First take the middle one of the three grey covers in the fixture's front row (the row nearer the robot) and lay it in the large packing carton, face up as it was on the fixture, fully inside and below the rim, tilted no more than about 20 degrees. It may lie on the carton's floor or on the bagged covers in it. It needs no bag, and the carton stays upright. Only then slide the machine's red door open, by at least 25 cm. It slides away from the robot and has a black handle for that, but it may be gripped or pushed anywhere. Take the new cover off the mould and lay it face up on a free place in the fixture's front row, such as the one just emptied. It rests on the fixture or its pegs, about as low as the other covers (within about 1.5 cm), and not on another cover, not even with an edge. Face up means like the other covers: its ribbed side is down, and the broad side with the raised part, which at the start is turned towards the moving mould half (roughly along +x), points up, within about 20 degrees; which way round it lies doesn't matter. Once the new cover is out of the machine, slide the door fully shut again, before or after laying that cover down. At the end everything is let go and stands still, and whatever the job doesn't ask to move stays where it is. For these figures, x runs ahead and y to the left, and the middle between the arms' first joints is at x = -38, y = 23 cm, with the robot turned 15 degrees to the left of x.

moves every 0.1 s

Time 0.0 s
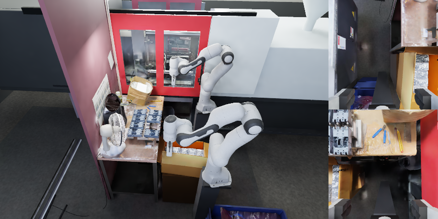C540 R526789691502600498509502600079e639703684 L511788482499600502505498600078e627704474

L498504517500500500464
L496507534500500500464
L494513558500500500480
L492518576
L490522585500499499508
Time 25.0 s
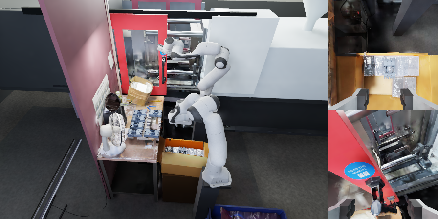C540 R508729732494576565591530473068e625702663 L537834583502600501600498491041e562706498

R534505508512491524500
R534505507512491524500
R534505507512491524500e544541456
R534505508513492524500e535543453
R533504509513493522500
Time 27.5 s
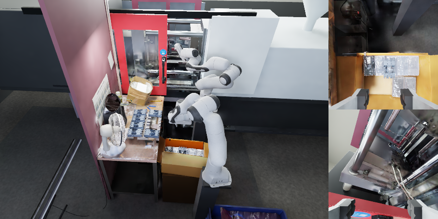C540 R533730747448534578552586497068e641726633 L537834583502600501600498491041e562706498

hold
hold
R499499501e500498502
R498498502499499500500e501495505
R496496504497498501500e502492509
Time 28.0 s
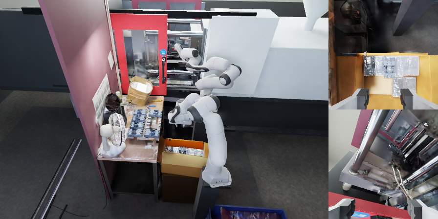C540 R533731747449534579552585497068e641726632 L537834583502600501600498491041e562706498

R495494507496496502500e503487515
R492492511494494502500e505481523
R489491516492492502500e506475532
R485491520490491502500e506469541
R483491526489490503500e504465548
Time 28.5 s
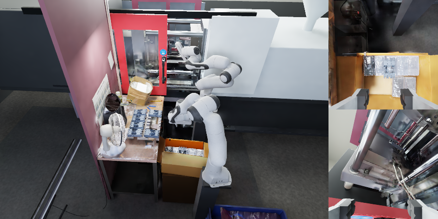C540 R534728750444537574550586495068e642723637 L537834583502600501600498491041e562706498

R481493531489490503500e501462554
R480497538488490503500e497460558
R478501544488490502500e493460563
R477506549488490501500e488460566
R477512555489491501500e483461569
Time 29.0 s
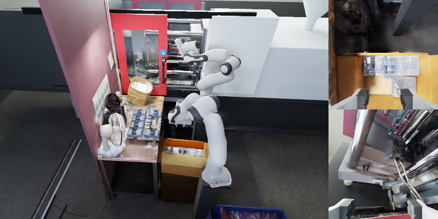C540 R531728763435543562547587489068e642712653 L537834583502600501600498491041e562706498

R477518559489492500500e477463571
R477526563490494499500e471466571
R477532566492495498500e465469571
R477539568493497496500e458472570
R479545568495498494500e452476567
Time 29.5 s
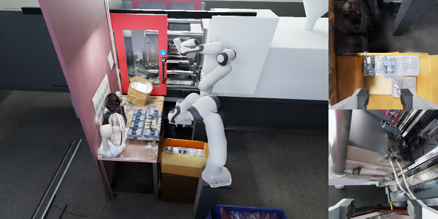C540 R528737781431549553548586482068e636703672 L537834583502600501600498491041e562706498

R481549568497499492500e446480564
R483552566499500491500e441484559
R485554564501501489500e436488554
R488553562503502487500e432492549
R491551559505502485500e429496543
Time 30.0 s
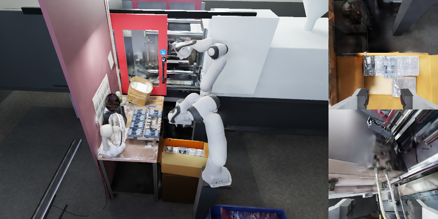C540 R528759803437558552556580479068e619698692 L537834583502600501600498491041e562706498

R493547556507502483500e427500536
R495541552509502482500e425504530
R496535548511502482500e425507524
R496528545513502481500e426510518
R496522542514502481500e427513514
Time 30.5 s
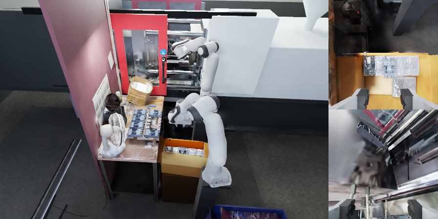C540 R531774817451563560570570484068e599699700 L537834583502600501600498491041e562706498

R495515539515501481500e429516509
R493505534516500481500e430517502
R490495531517500481500e433519496
R488488527518499482500e437520492
R486484523518499483500e441520490
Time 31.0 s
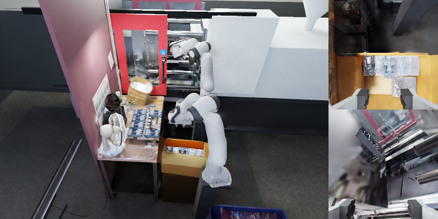C540 R533778826464562570582556493068e581703701 L537834583502600501600498491041e562706498

R484480520517499484500e446520488
R483477517516498485500e451520487
R482476514515498487500e456519486
R482477511514498488500e461518486
R482478509513498490500e466516488
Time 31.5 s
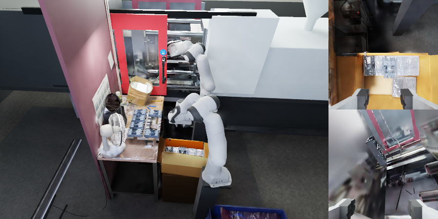C540 R531774830471556578590545501068e570707698 L537834583502600501600498491041e562706498

R483479507511498492500e472514489
R485482506509498494500e477512491
R487484505507499496500e482509492
R488486505505499497500
R489487504504499498500
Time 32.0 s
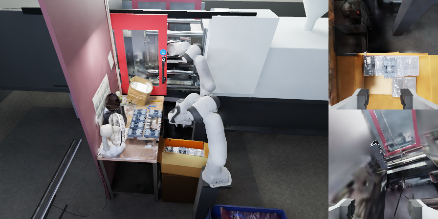C540 R529771830474553581592540503069e565709697 L537834583502600501600498491041e562706498

R488488503504498498500
R488489503504498498500
R489491503503498498500
R492494502
R496497502
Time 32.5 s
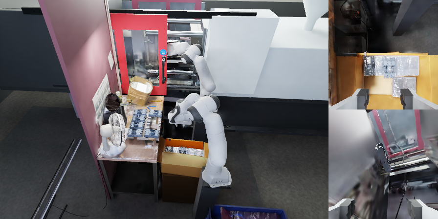C540 R526769831473551582592538506069e564710696 L537834583502600501600498491041e562706498

R500500501
Re497501498
hold
hold
R500503499
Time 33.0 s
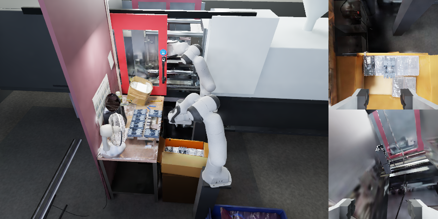C540 R527768832474550583592538506069e563710696 L537834583502600501600498491041e562706498

R500504498
R500503498
R501502499
hold
hold
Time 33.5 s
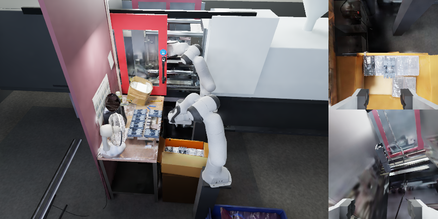C540 R527769831474551582592538506069e563711695 L537834583502600501600498491041e562706498

hold
R499498505504495496510
R499497511508490492510
R500496518512486488506
R500496523515485485500
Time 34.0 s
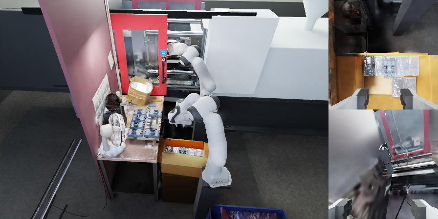C540 R527768834467549581593533517077e559713694 L537834583502600501600498491041e562706498

R499497528517484484500
R497498532518484483500
R496503542518484483500
R497508552518485483500
R498515563516488485500
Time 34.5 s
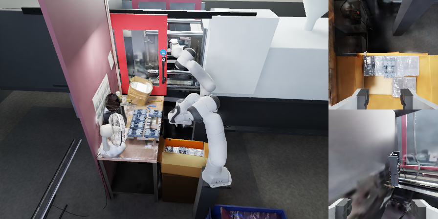C540 R527768845457541581590513541077e549723697 L537834583502600501600498491041e562706498

R499522571514491487500
R497521555510495491500
R495517538507497494500
R494510520505499496500
R492503510505499498500
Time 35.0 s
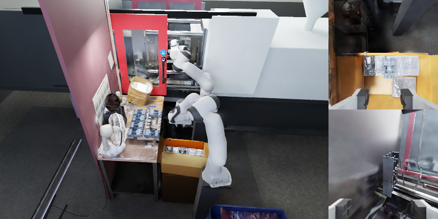C540 R528774859456539581588501547077e542734708 L537834583502600501600498491041e562706498

R493500507504499500500
R497499506504500500500
R500501506
R502502505
R502502504
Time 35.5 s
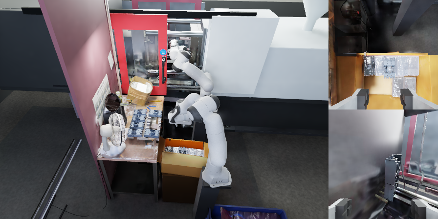C540 R526773861455536582588500548077e542735709 L537834583502600501600498491041e562706498

R501501502
hold
hold
hold
hold
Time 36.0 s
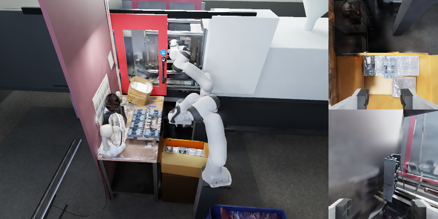C540 R526774861456536582588499547077e542736710 L537834583502600501600498491041e562706498

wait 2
R499499507
R499499516
R498498525500501501500
R498499532
R498499534
R497500535
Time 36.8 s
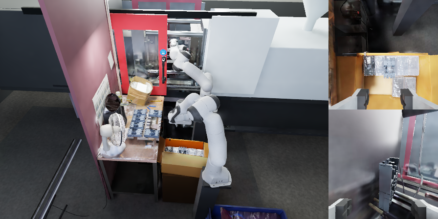C540 R526773869456534583588499547077e543739716 L537834583502600501600498491041e562706498

R496500533
R495500531498500500500
R494500528499498500500
R494500525499497500500
R494500523498496500500
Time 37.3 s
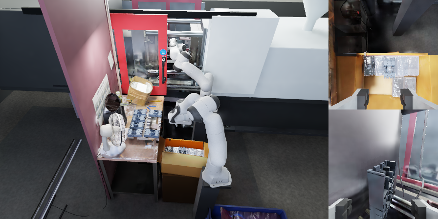C540 R525773879455533583588499548077e544744725 L537834583502600501600498491041e562706498

R494500521498495500500
R495500519497495500500
R496500517497496500500
R496500516497497500500
R496500514497497500500
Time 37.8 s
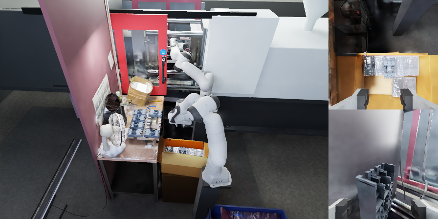C540 R524773884452533581586498551077e547748731 L537834583502600501600498491041e562706498

R496500510497497500500
R496500509497497500500
R497500509497498500500
R497500510497498500500
R498500510497498500500
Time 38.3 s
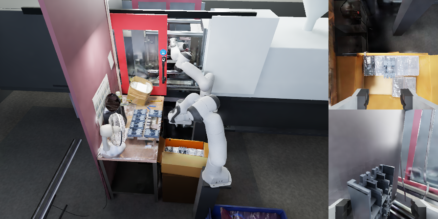C540 R524773887451533581585498552077e548750734 L537834583502600501600498491041e562706498

R498500508497498500500
R498500505497499500500
R498500503497499500500
R498499502497499500500
R499499502497499500500
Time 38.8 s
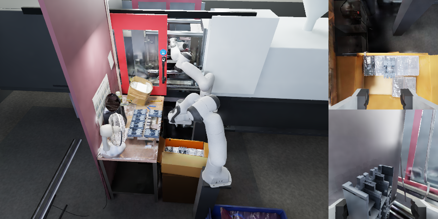C540 R523773888451534580585498553077e548751735 L537834583502600500600498491041e562706498

R499499502
hold
hold
hold
hold
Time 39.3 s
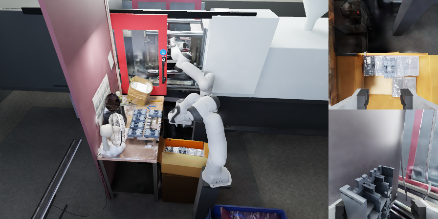C540 R523773889450535579584500554077e549751736 L537834583502600500600498491041e562706498

hold
R501500499500501500491
R502499499500501500491
R502499499500502500483
R503499498500502500490
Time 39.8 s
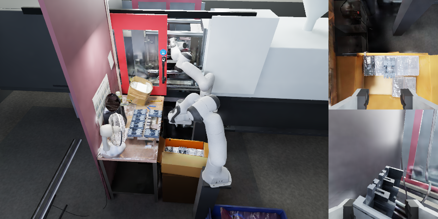C540 R523773889450535579585500553052e549751736 L537834583502600500600498491041e562706498

R503499498500502500483
R503499499501502500495
R503499498501502500491
R503499498
R503499498
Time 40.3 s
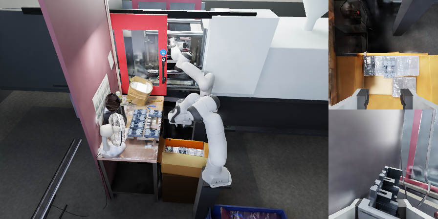C540 R524773889451535580585500553036e549751736 L537834583502600500600498491041e562706498

R502500498
R501500498
R500500498500501500491
R500500498500500500491
R500500499500500500483
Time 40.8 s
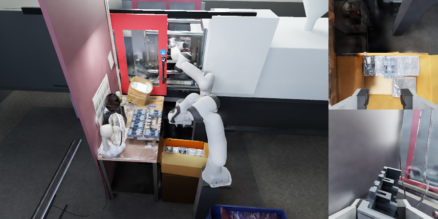C540 R524772889452535580586500552034e549751735 L537834583502600501600498491041e562706498

R500501499500500500483
R501501500500500500483
R500501500500500500491
R500501500500500500491
R501499499501500501491
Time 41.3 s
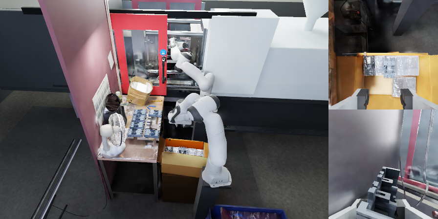C540 R524772889452535580586500552033e548751735 L537834583502600501600498491041e562706498

R502497498
R502495497502500501490
R502493496503499501490
R501493496503499501490
R501493497503499500490
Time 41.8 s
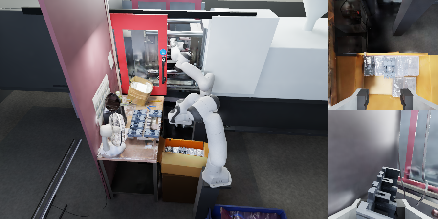C540 R525772888452533581586501551033e548751734 L537834583502600501600498491041e562706498

R500493498
R500492498
R500492499
R500492499
R499493499
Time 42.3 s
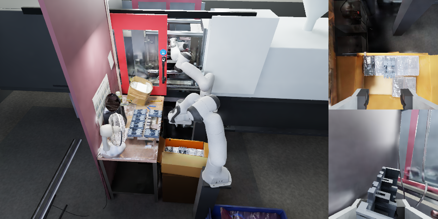C540 R525772888452533581586500551033e548750734 L537834583502600501600498491041e562706498

R499494499
R499496499
R500498499
hold
R500502499
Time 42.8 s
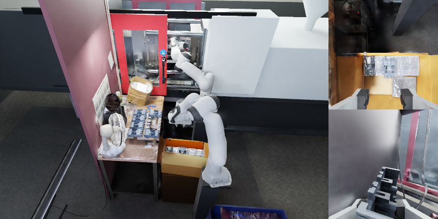C540 R525770888451531582586499551033e548749734 L537834583502600501600498491041e562706498

R499502499
hold
hold
hold
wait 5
R503501494500502500490
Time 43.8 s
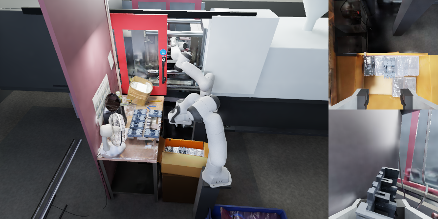C540 R525770887451532581586500551033e548749733 L537834583502600501600498491041e562706498

R505501487500503500490
R508501475499506500490
R510500465499508500490
R511498453498510501490
R513496444497511502490
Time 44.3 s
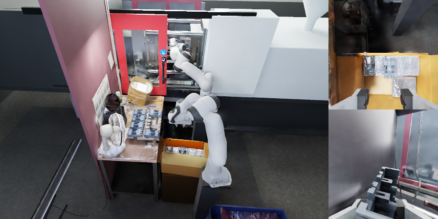C540 R527772878459533585590500543033e545744725 L537834583502600501600498491041e562706498

R511493438496509503490
R509490436495508504490
R505487436493506507490
R502484437491505509490
R501483438488507512490
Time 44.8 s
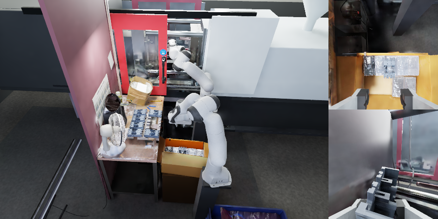C540 R527771858466536587594506534033e543733707 L537834583502600501600498491041e562706498

R501483440486509515490
R502483444485511517490
R502484448484513518490
R503486454485513519490
R503487459485513519490
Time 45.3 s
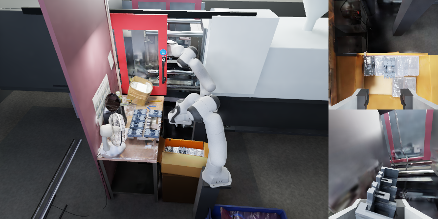C540 R526769834473547584595526516032e555716694 L537834583502600501600498491041e562706498

R504487475490509515490
R505486489494506511490
R507486500497503508490
R508487506499503506490
R507489508500503505490
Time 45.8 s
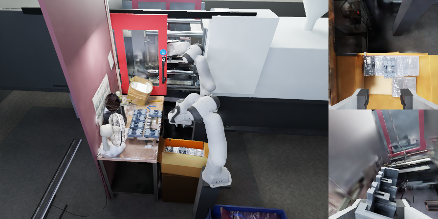C540 R525768827472551581593535509032e566708695 L537834583502600501600498491041e562706498

R506489509501503504490
R505490508501503503490
R503491507501502502490
R501493505
R500495503
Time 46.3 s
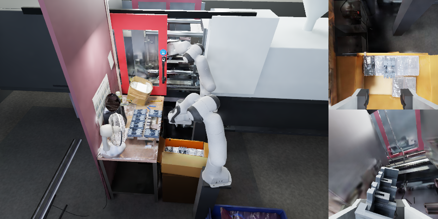C540 R527766829473551582592538507032e567708696 L537834583502600501600498491041e562706498

R499497501
hold
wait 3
R502505499499499499490e501500501
R506515498496497499490e508496505
R511530494492493498490e520492511
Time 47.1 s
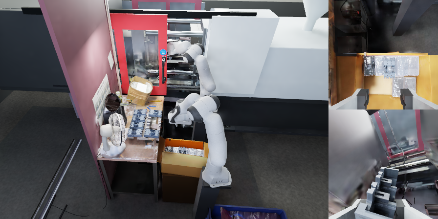C540 R527767830473551582593537507032e568707697 L537834583502600501600498491041e562706498

R516546487487488498490e536486517
R516555475483481499490e555479520
R513552461482474501490e574475518
R506538443483467503490e592472510
R500517426487461505490e607473497
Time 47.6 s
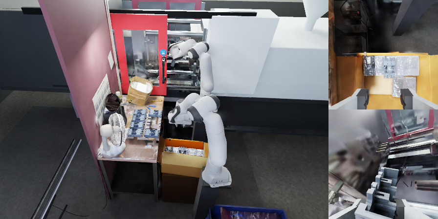C540 R532786822460566563591536520032e582703701 L537834583502600501600498491041e562706498

R496494411494456506490e617476479
R496473399501453505490e621483459
R502461390509451503490e617492439
R510458386515452498490e608502422
R521465387520455493490e593512408
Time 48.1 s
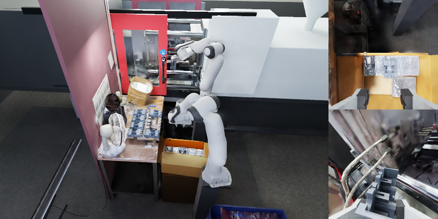C540 R528779796435565538571536560032e613697692 L537834583502600501600498491041e562706498

R530479394523460487490e575522400
R537495406524466483490e555529399
R541510421523472479490e537533404
R541520437520478479490e523534414
R537524454516484481490e513531430
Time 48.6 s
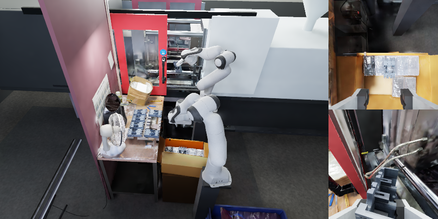C540 R538773764435570530542500591032e632705660 L537834583502600501600498491041e562706498

R529521468511489486490e507525449
R520516480506493491490e504517468
R513511488503495495490
R508509492501496497490
R505508494499497498490
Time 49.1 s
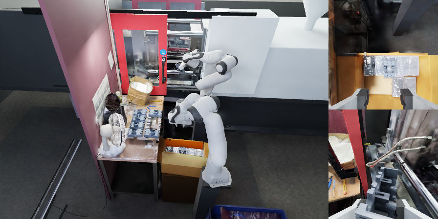C540 R543775759440573533537489592032e634710650 L537834583502600501600498491041e562706498

R504508495499497498490
R504508495499498498490
R504506496
R503504497
R502501498
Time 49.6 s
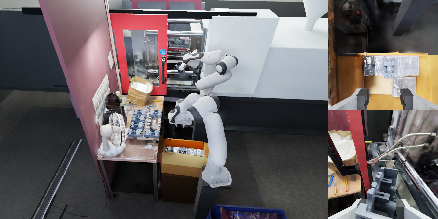C540 R544777758441574531535489593032e633710649 L537834583502600501600498491041e562706498

hold
hold
hold
hold
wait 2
R491500487492495497490 L494488512502498501500
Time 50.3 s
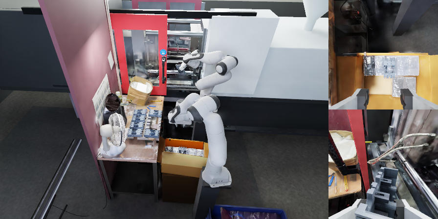C540 R544777757440574530534489593032e633711648 L537833583502600501600498491041e562706498

R482499473484490495490 L488476525503496501500
R475497462477487494490 L480459541505493502500
R470493457474487494490 L475446553506492502500
R468494453473488494490 L474436557507490503500
R465496451472488495490 L475431557508489503500
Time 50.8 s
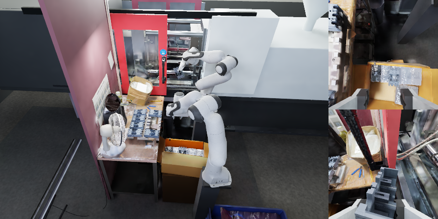C540 R537778741443582498516514598032e633711648 L529818597498600508600502499041e565705498

R461500446471488496490 L478427551509487502500
R458503442469487497490 L479424545509486502500
R455506437468489500490 L482420535510485503500
R453508433467490502490e487478544 L485416527510484503500
R453511429467492505490 L484416519512481504500
